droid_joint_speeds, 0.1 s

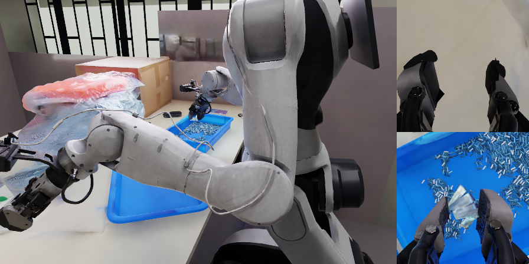R joints -98 -89 94 -127 -98 25 75, 362 -327 119, 54 -28 -80, -49 -87 -2, 32. L joints 91 -66 -98 -112 73 38 -53, 441 491 177, 65 50 -57, 61 -79 0, 51. Camera -54 767 534, 31 -87 -39, -94 -34 0

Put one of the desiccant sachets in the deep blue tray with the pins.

[-0.08, -0.02, 0.16, -0.05, -0.07, 0.09, -0.05, 1.00, 0.00, 0.00, 0.00, 0.00, 0.00, 0.00, 0.00, 0.58]
